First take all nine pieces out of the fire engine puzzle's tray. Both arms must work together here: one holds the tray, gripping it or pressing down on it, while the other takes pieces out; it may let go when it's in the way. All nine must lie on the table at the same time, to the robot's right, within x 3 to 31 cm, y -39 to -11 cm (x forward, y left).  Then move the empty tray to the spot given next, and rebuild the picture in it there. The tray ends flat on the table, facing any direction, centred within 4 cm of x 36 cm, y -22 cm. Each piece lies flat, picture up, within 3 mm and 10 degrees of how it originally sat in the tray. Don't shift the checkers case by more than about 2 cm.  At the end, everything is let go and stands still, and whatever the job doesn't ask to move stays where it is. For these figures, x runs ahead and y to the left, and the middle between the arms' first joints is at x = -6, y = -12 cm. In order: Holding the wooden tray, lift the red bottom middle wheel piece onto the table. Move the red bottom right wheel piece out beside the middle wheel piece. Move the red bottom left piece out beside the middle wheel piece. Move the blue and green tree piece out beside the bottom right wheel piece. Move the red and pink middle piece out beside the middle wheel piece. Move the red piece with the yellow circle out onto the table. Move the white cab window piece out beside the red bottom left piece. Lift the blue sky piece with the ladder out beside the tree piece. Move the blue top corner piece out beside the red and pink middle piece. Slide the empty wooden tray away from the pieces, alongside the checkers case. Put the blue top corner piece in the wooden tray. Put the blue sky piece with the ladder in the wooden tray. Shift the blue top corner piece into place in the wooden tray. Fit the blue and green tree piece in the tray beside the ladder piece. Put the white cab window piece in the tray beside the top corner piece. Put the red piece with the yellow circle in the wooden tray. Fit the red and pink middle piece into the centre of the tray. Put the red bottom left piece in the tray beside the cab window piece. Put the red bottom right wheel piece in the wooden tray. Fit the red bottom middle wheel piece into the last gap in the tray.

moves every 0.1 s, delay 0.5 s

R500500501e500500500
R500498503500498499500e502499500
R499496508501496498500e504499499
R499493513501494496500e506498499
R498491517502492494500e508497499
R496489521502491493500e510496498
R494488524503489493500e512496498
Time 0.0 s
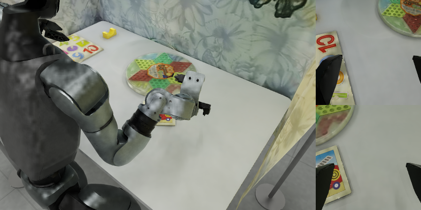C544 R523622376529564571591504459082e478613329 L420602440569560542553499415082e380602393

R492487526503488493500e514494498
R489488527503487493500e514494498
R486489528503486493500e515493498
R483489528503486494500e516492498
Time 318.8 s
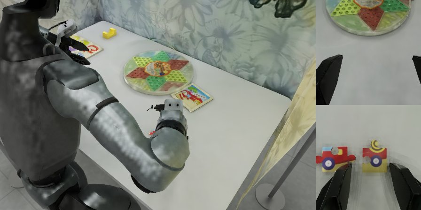C544 R509641363505584555600499493042e500582300 L440615426577560522527500404081e383607388

hold
R502499499
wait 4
R502503500
R503505500499501500500
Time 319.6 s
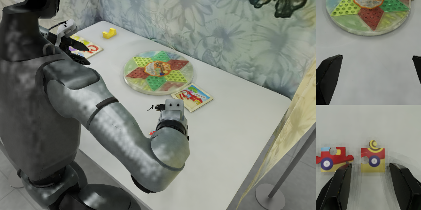C544 R509641363506583555600498492042e500582300 L440615426577560522527500404081e383607388

R502507499
R499507497
R498504498
R498504498
R497504498499500501481
R497504498499500501481
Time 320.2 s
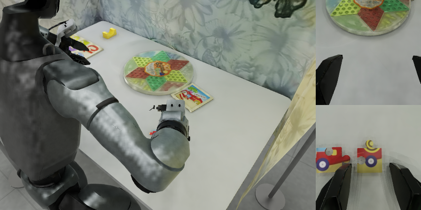C544 R510642362507584554600498491042e500582300 L440615426577560522527500404081e383607388

R497504497499500501490
R497503497
R497503497
R497504497
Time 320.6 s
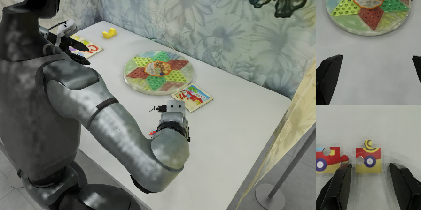C544 R511642363507583555600497491034e500583300 L440615426577560522527500404081e383607388

R497504497499500501506
R497504497
R497501498
R498498499
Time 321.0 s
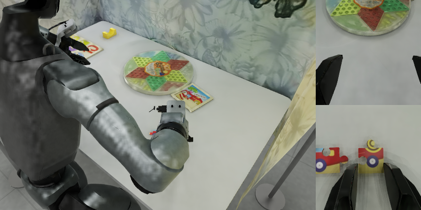C544 R511642363507583555600497491028e500583300 L440615426577560522527500404081e383607388

R498493499
R498488500
R502485509500505501500
R504486515500509501500
R506491521500514501500
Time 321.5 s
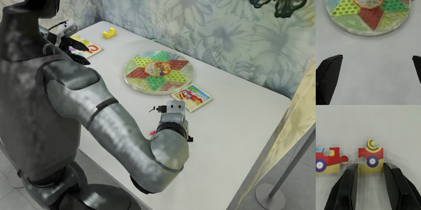C544 R510642363507583555600497491028e500582300 L440615426577560522527500404081e383607388

R507497522499517502500
R508501522499519502500
R509503519498519502500
R508502520498519502500
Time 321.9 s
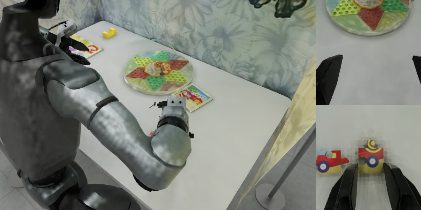C544 R512637365510583554599496487028e501582302 L440615426577560522527500404081e383607388

R509501521498519502500
R509501522499519502500
R510501522499519501500
R510500523499519501500
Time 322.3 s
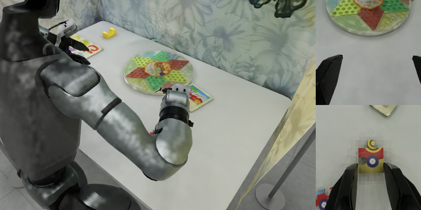C544 R515636374522583552594497465028e502589310 L440615426577560522527500404081e383607388

R510499523499519501500
R509500522500518501500
R507500520500515500500
R506499517500512500500
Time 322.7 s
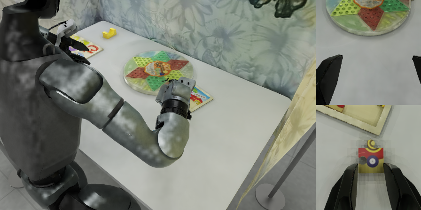C544 R519637383533584544583497444028e501596320 L440615426577560522527500404081e383607388

R504500515500507500500
R503502513500504500500
R502502512
R502501512500500498500
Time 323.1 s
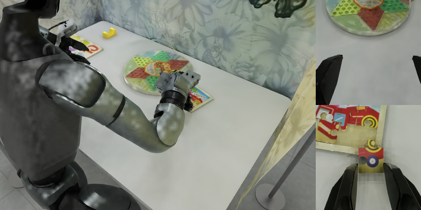C544 R522637391541584535568497427028e500599330 L440615426577560522527500404081e383607388

R501501512501500498500
R501501513
R500500513501500499500
R499498511
